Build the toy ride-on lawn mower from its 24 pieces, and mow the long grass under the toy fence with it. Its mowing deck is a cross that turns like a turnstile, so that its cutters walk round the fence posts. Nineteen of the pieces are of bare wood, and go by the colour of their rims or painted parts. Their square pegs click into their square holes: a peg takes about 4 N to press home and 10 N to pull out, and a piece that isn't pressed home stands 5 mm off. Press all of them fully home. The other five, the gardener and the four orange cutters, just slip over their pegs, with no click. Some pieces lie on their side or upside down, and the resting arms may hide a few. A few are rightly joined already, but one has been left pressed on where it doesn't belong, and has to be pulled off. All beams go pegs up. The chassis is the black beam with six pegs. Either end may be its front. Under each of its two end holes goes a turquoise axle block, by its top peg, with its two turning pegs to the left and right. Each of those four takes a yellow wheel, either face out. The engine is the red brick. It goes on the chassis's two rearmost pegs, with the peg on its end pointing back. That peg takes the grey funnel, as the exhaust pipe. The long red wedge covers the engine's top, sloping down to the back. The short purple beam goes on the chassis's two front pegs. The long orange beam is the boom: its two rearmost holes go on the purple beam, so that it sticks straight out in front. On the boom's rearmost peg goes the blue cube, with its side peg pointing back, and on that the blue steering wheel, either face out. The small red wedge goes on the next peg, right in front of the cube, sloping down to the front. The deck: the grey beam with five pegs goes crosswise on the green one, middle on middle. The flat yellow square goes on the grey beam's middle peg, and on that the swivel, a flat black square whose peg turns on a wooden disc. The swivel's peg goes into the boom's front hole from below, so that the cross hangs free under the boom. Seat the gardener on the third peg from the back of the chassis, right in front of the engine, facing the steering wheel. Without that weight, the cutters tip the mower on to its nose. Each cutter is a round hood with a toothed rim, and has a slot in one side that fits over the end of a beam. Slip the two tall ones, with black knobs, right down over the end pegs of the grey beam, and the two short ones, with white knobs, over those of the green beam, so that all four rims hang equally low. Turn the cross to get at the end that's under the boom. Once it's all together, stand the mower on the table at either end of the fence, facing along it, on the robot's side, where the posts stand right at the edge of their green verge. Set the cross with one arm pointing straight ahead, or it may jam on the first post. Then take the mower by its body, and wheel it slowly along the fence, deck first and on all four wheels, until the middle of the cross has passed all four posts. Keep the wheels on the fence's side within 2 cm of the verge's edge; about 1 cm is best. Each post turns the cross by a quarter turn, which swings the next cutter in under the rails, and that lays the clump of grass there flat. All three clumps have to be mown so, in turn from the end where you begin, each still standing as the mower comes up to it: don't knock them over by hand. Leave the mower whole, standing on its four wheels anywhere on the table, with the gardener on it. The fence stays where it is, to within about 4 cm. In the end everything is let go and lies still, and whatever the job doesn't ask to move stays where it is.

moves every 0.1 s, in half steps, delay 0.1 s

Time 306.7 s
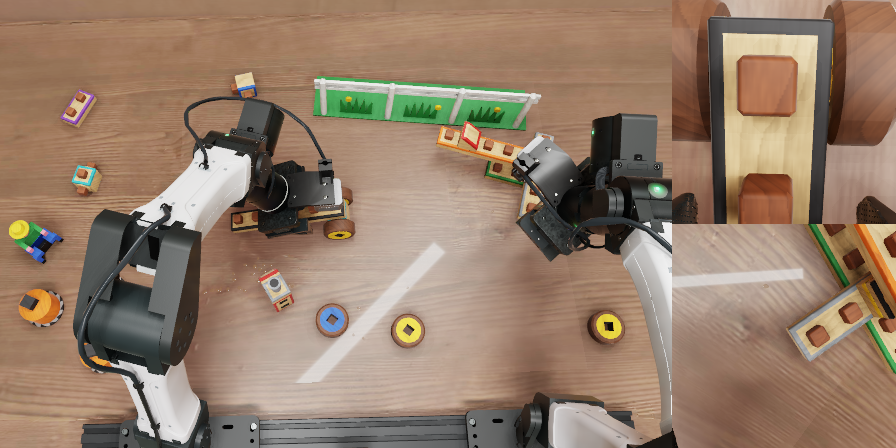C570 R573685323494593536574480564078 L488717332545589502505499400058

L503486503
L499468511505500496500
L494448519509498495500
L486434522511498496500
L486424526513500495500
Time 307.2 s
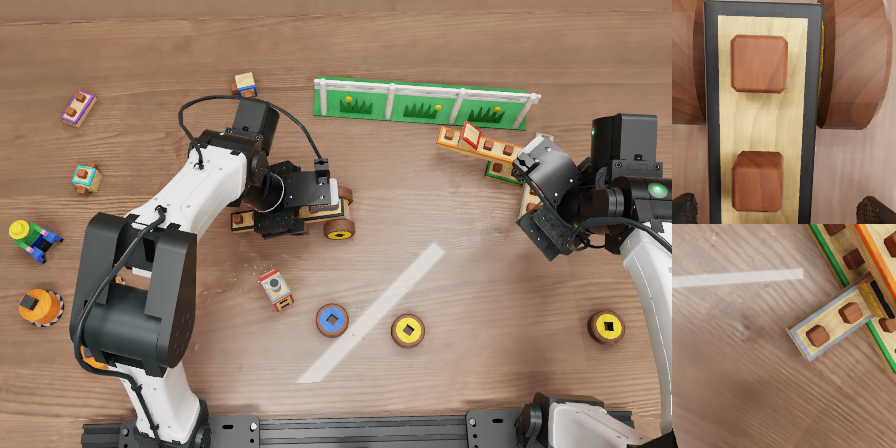C570 R573685323494593536574480564078 L486714331545589501507498400058

L483416518508498499500
L480414511501494502500
L461428528500482506500
L442444547501470510500
L447464548504472511500
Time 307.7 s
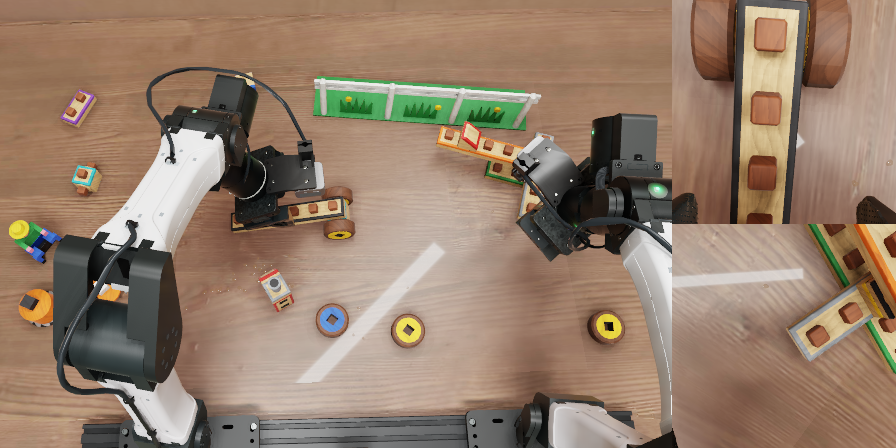C570 R573685323494593536574480564078 L479702332543590501513494401058

L440480546501468515500
L433488544497464516500
L436492541496468514500
L430500543494466515500
L425508540490464514500
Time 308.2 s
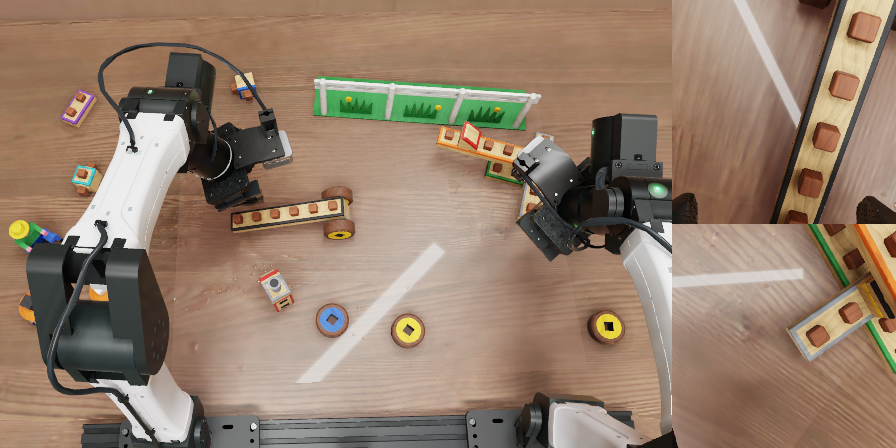C570 R573685323494593536574480564078 L467698338536593507532495406058

L433508538492466513500
L428506537492464513500
L424504537493464515500
L427506535492466513500
L422508533492464513500
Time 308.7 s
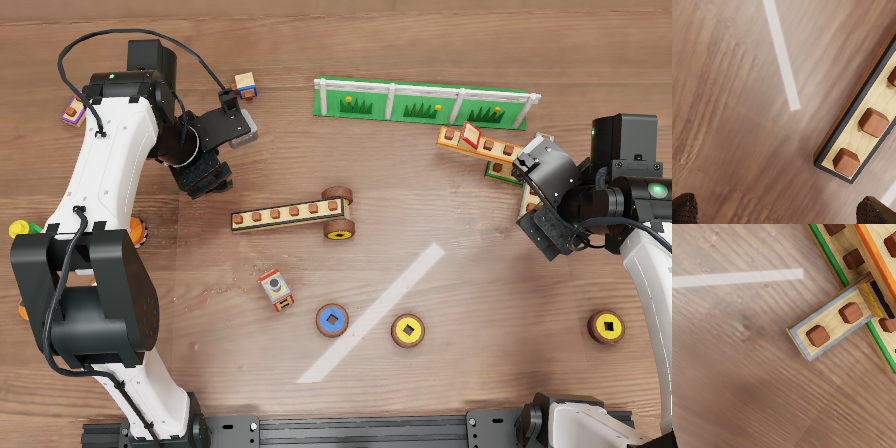C570 R573685323494593536574480564078 L452698343529595509553492415058

L418508532490464514500
L424506530492466513500
L419506530493466515500
L416506526491464516500
L420508525492466513500
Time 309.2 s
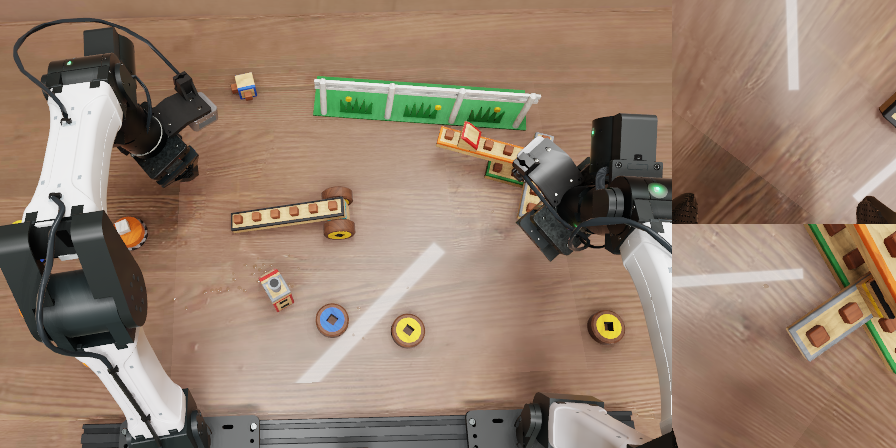C570 R573685323494593536574480564078 L438698347521597509569492428058

L413510523490464514500
L410508520490462514500
L416508520493466515500
L413508517491464516500
L410508516491464516500
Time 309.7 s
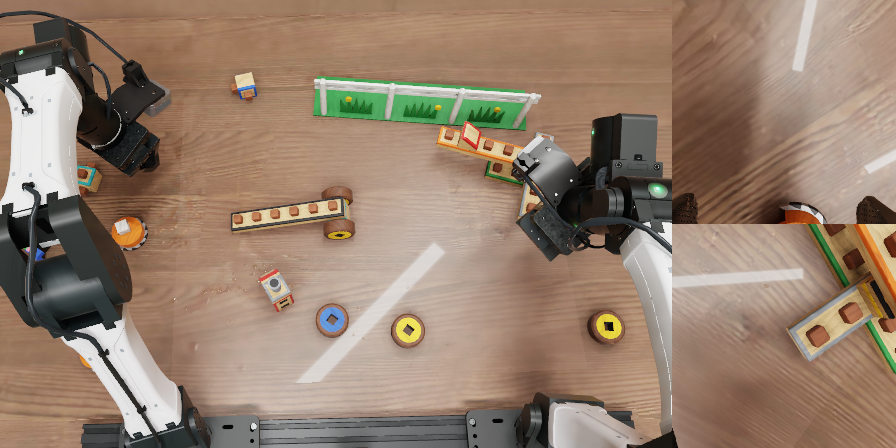C570 R573685323494593536574480564078 L422698349514599508583492445058

L412510515490466514500
L406512511490464514500
L408512510491464516500
L412514509491466516500
L437514509492476513500
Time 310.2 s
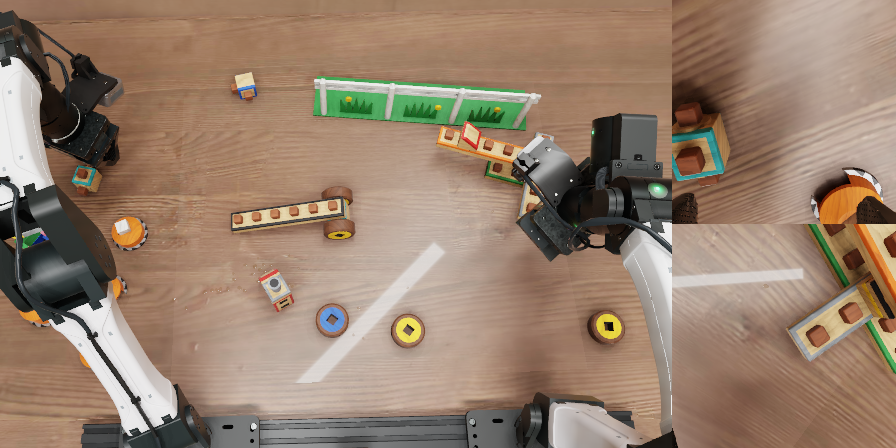C570 R573685323494593536574480564078 L405698350507600505593495465058

L448518507493478511500
L453520505493480511500
L453520505493480511500
L454522503493482511500
L463520504494486508500
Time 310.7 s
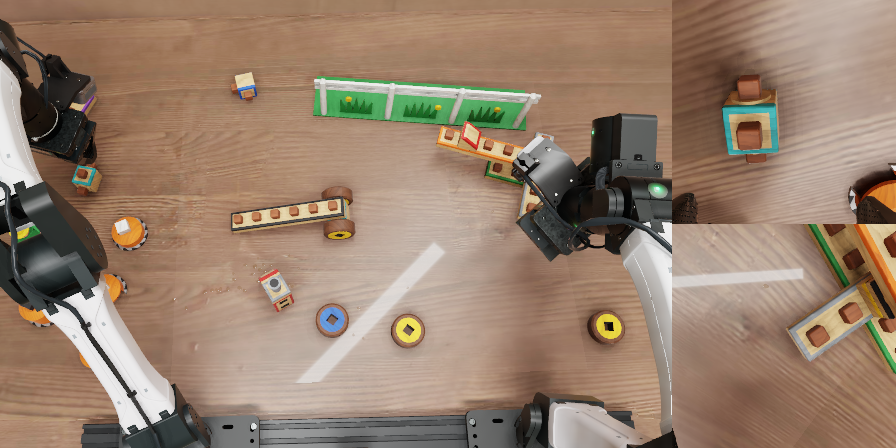C570 R573685323494593536574480564078 L397699350503600502597498475058

L476522504494490508500
L485524505496494508500
L489528506496494508500
L493534504494496506500
L496536501493496504500
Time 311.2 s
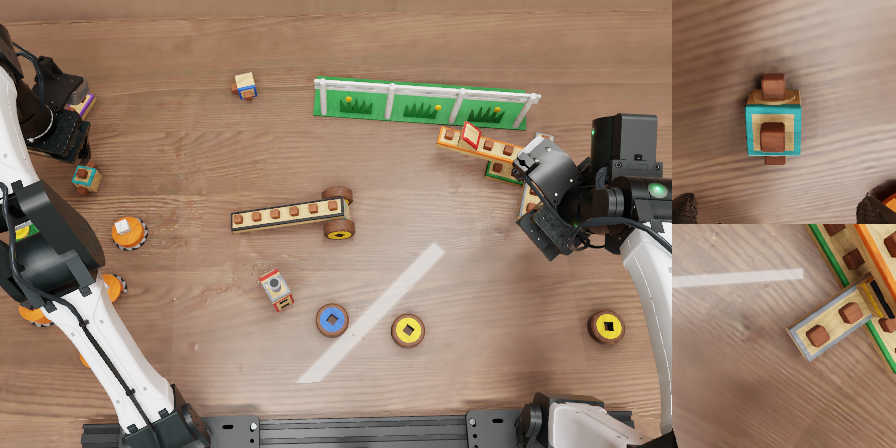C570 R573685323494593536574480564078 L396701350502600502597498478058

L496532501493496504500
L497530499493498504500
L498526501493498504500
L498524501493498504500
L498520501495498504500
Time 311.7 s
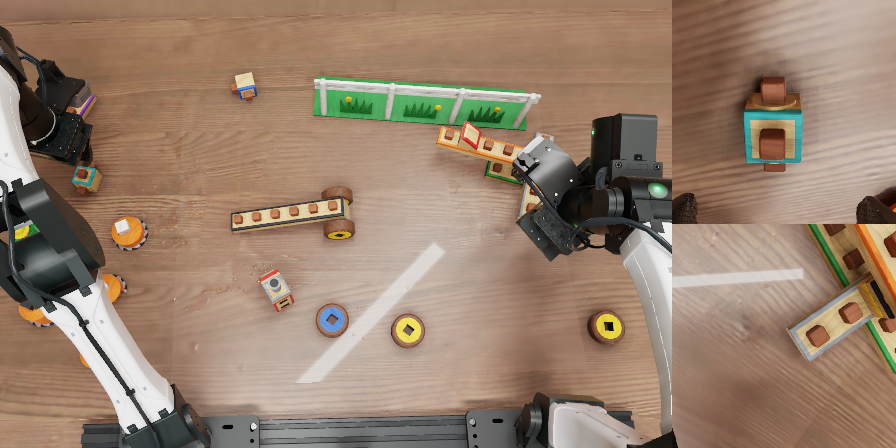C570 R573685323494593536574480564078 L395703350502600502598499478058

L498520501495498504500
L498520501494498502500
L499518498
L498510501
hold
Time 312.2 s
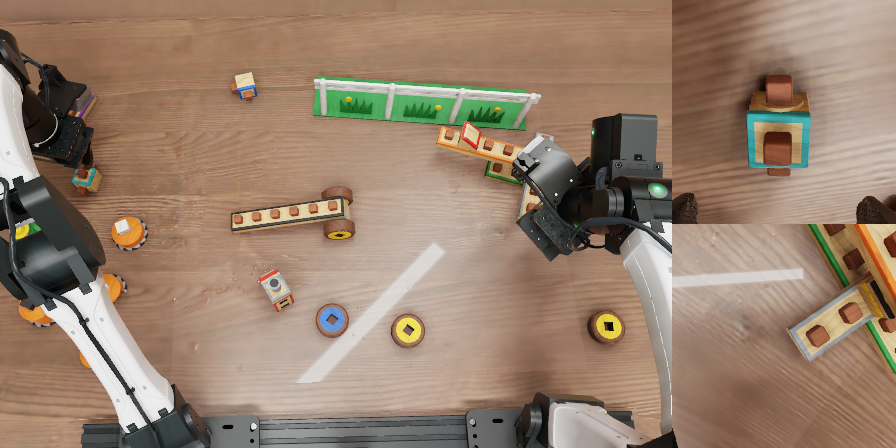C570 R573685323494593536574480564078 L395706350501600499598499479058

L499494503
L499494504
L499494504
L499494504
L499494504
L499496504
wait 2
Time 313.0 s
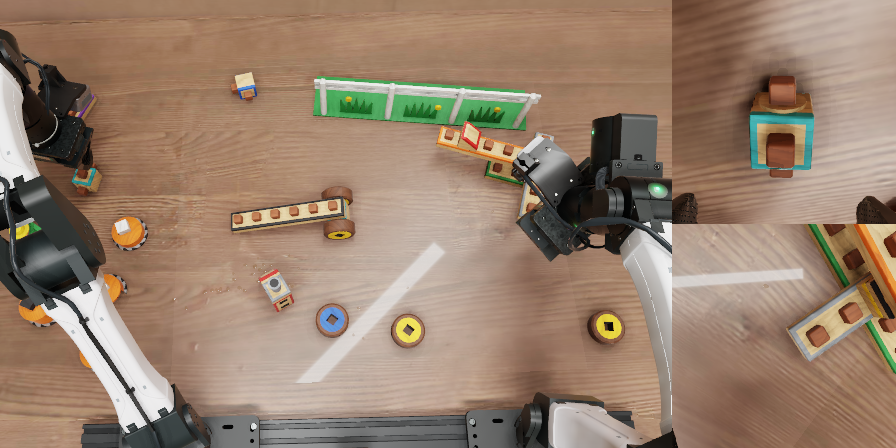C570 R573685323494593536574480564078 L394705350500600499598500480058

hold
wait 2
L503526497
L504554492500498500500
L510572480493498498500
L512558475490498497500
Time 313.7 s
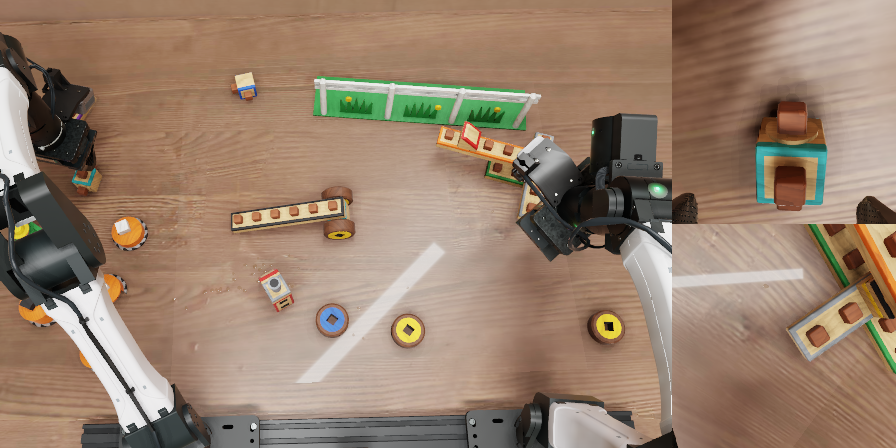C570 R573685323494593536574480564078 L394714350500600500598500480058

L509540482493498498500
L507528485495498498500
L507532485495498498500
L507536485495498498500
L507536485492498496500
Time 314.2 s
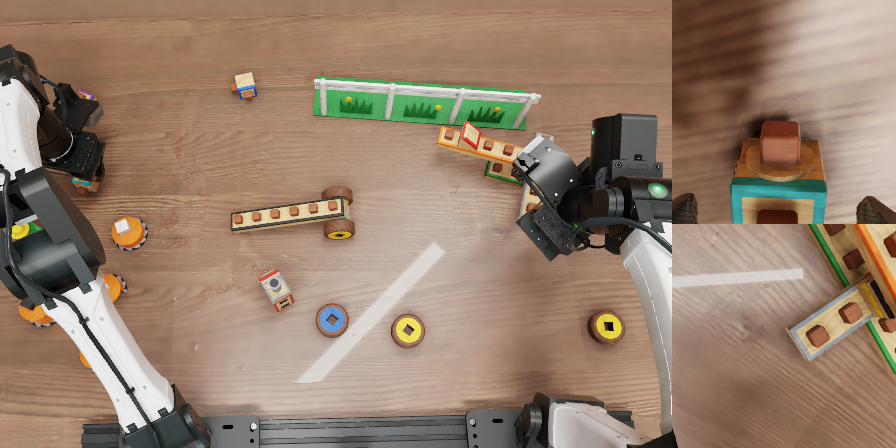C570 R573685323494593536574480564078 L394719350500600500598500481058

L507534485492500496500
L507536485493500498500
L507530485
L509524482492500496500
L509520484494500496500
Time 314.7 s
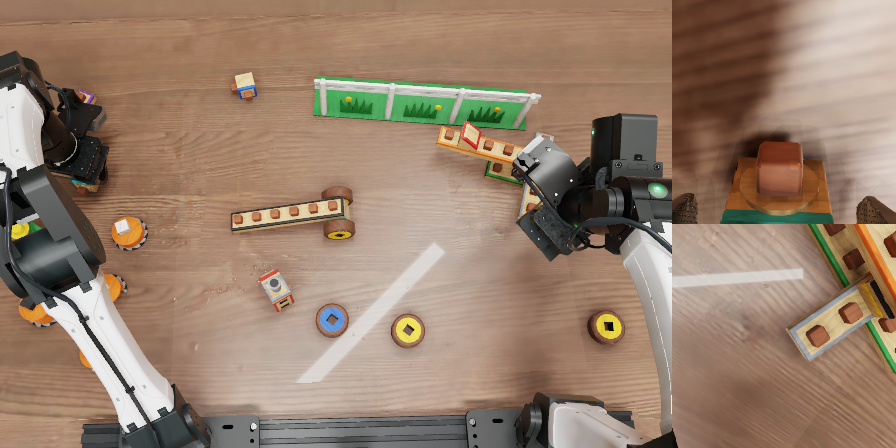C570 R573685323494593536574480564078 L394721350500600499598500481058

L506514492497500499500
L501510497500500500500
L502510495500500500493
L504510492497500499493
L506510487
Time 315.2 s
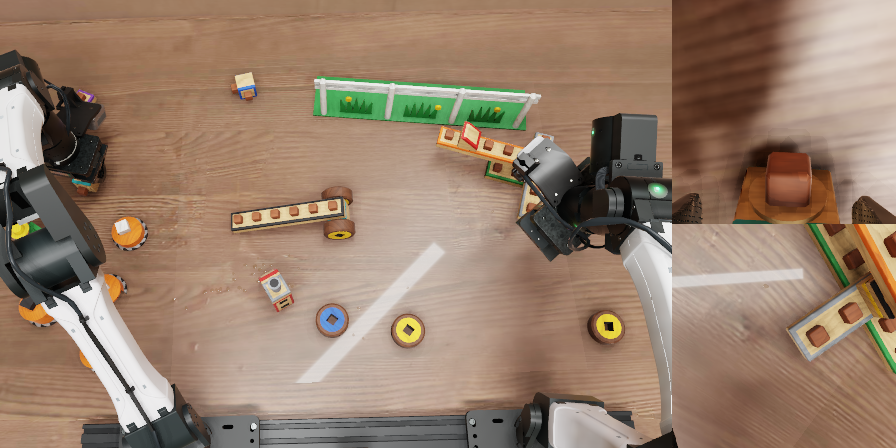C570 R573685323494593536574480564078 L394721351499600501598501481051

L506510487
L506510487
L506510487
L506510487496500499495
L506506492497500499495
hold
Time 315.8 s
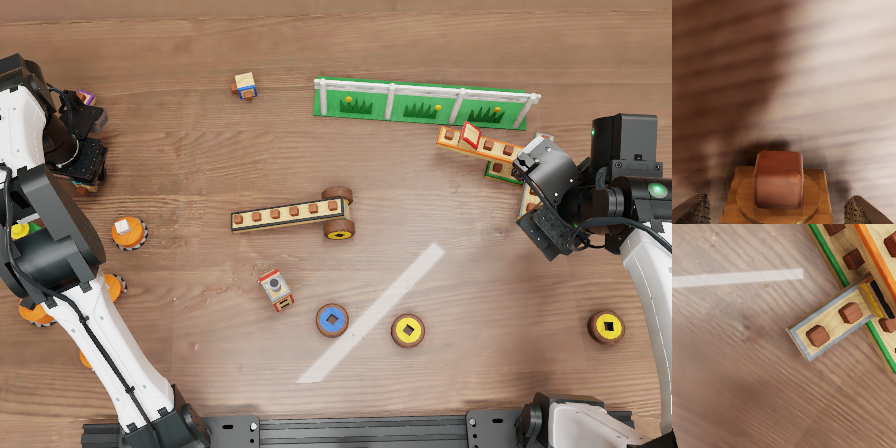C570 R573685323494593536574480564078 L395723349500600499598499481047

L501496502
L501496502
L501496502
L499494503503500501494
L499494503503500501494
L501494502
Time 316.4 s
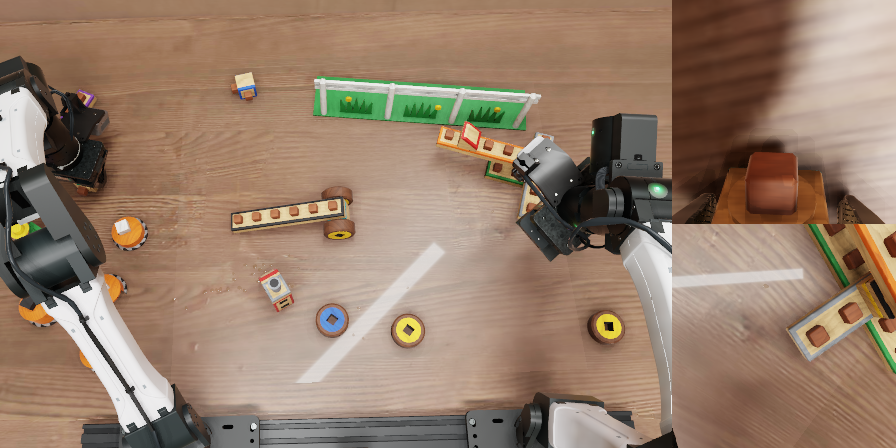C570 R573685323494593536574480564078 L395724349500600499598499481041

L499492503
L499492503
L499492503
L499492503503500501460
L499492503503500501460
L500492500500500500470
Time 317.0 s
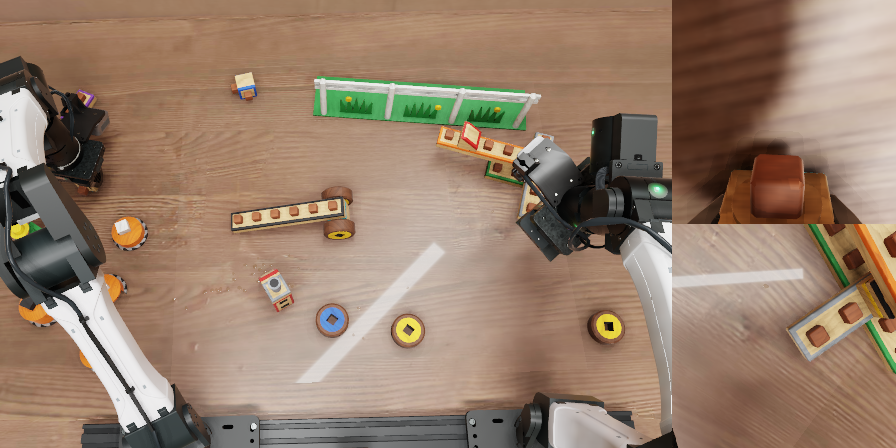C570 R573685323494593536574480564078 L395724349500600499598499481031

L500492500500500500470
L499492503500500500470
L498492505
L498492505
L498492505
L496492508
L498494505
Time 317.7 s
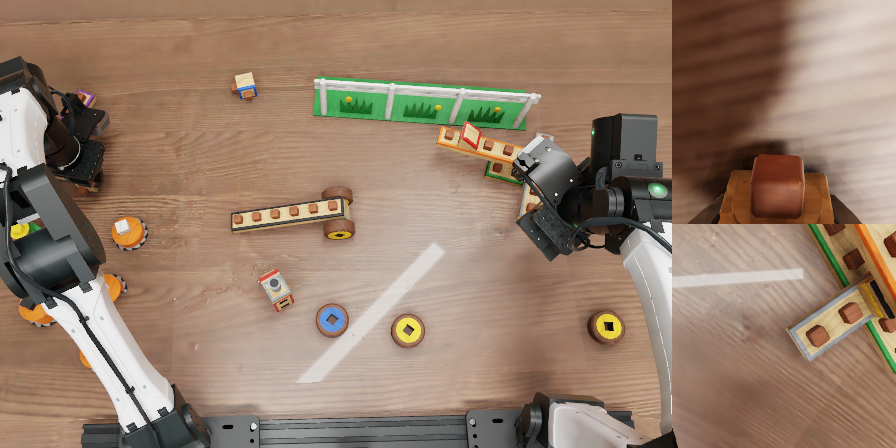C570 R573685323494593536574480564078 L395723350500600499598499481031

L499498504
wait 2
L498482505505500502490
L495462510508500504490
L495446510508500504490
L497436510506500504490
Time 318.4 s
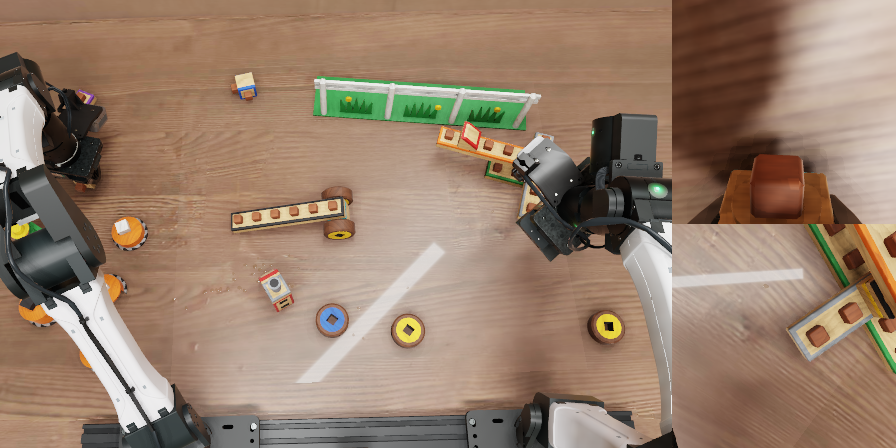C570 R573685323494593536574480564078 L394720350500600500598500481031

L518442502503506501490
L541452497497512499490
L569468498497520499490
L582478504500526500490
L584488499500526500490
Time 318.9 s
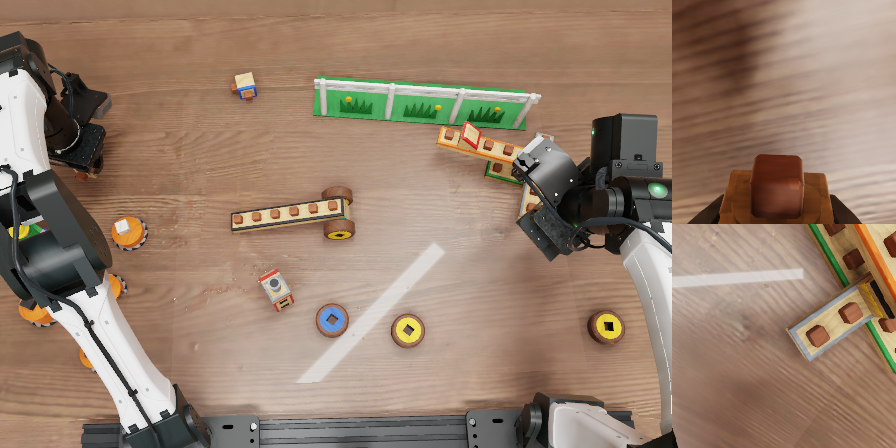C570 R573685323494593536574480564078 L403710351499600500596501474031

L583502491497528499490
L583512484496528499490
L583516482496528499490
L585512482496528499490
L584510480496528499490
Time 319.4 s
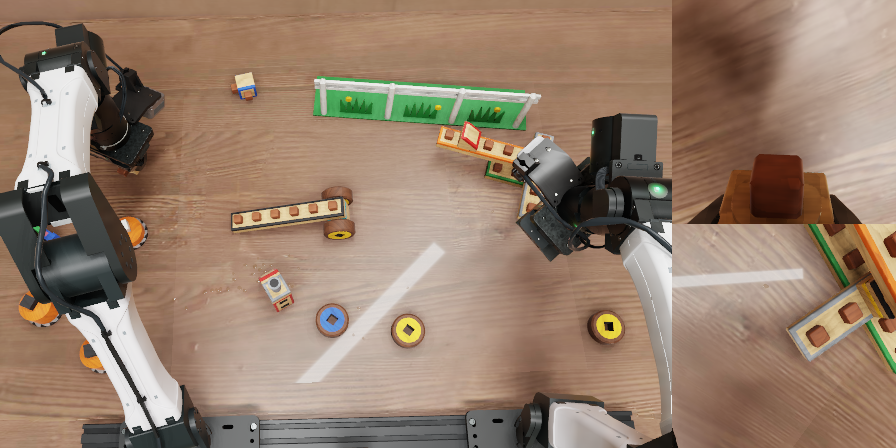C570 R573685323494593536574480564078 L421709351500600501590501457031

L580510479496528499490
L580516479496530499490
L577520478496530499490
L570522476496528499490
L551520476496522501490
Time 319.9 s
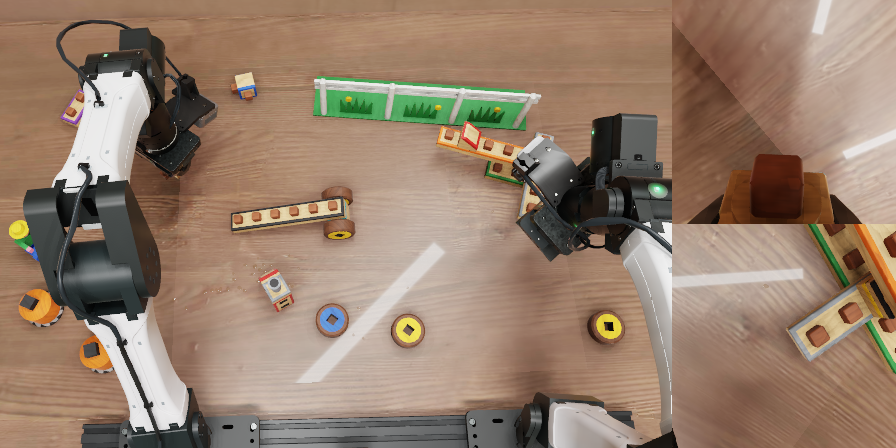C570 R573685323494593536574480564078 L438709349500600500581500441031

L533528480496516501490
L521534482496512501490
L516540480496510499490
L514540478494510500490
L510530480494508500490
